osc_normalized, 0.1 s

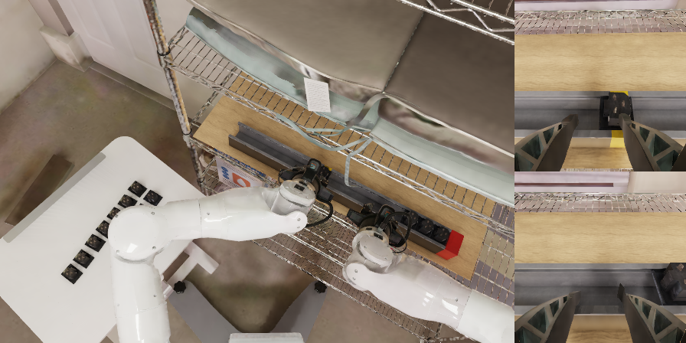R 404 -319 248, 69 -40 -60, -50 -86 -1, 42. L 501 -147 270, 63 -35 -69, -49 -87 0, 44. Camera 72 22 1206, 43 -2 -90, 0 -100 2

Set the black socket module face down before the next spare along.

[-0.005, 0.003, -0.017, 0.000, 0.000, 0.000, 0.08, -0.011, -0.019, 0.002, 0.000, 0.000, 0.000, -0.01]
